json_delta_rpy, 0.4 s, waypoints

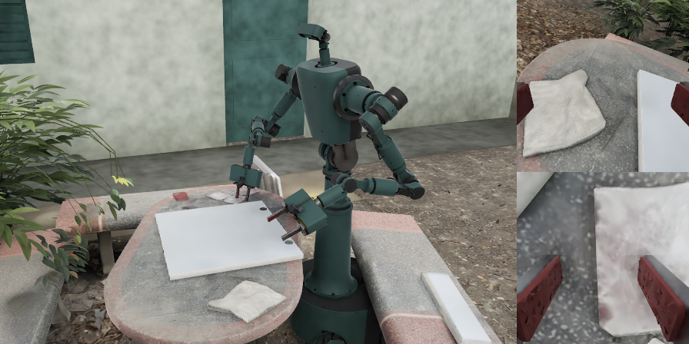R 286 -277 24, 21 10 -97, 63 -77 6, 46. L 391 427 217, 92 1 -39, 13 -95 27, 86. Camera 912 1682 902, -32 -88 -34, -94 34 0

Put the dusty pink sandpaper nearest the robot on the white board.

{"right": {"position": {"x": -0.8, "y": 0.1, "z": -6.9}, "rotation": {"roll": -0.2, "pitch": 0.1, "yaw": 0.0}, "grip": 0.52}, "left": {"rotation": {"roll": 0.1, "pitch": 0.0, "yaw": 0.1}}}
